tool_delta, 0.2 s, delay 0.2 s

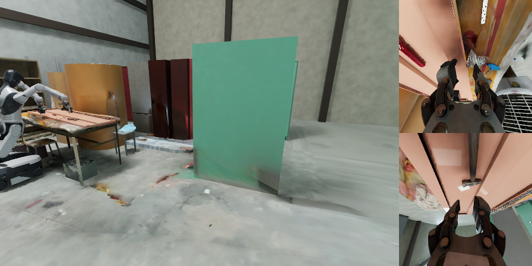R -2068 521 3010, 32 95 -3, 38 -10 92, 31. L -2702 569 3213, -8 99 14, -60 7 -79, 34. Camera 657, 0 28 96, 100 0 0

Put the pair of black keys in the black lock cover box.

R500500500500500500501 L564518500500503497501
